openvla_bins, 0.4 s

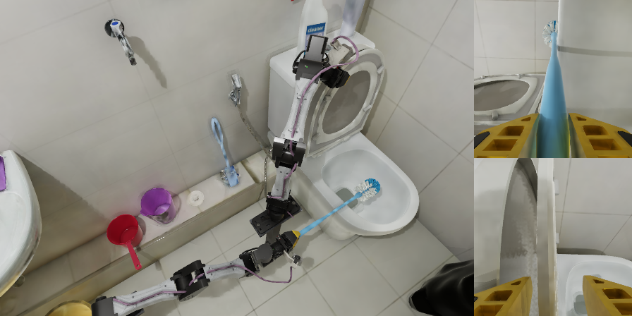R 361 -292 1002, 78 -10 62, 52 64 -56, 37. L 247 317 1172, 84 -48 25, 10 59 80, 20. Camera 1368, -5 -55 -84

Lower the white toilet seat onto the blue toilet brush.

128 128 128 128 128 128 97 127 127 128 128 128 128 0
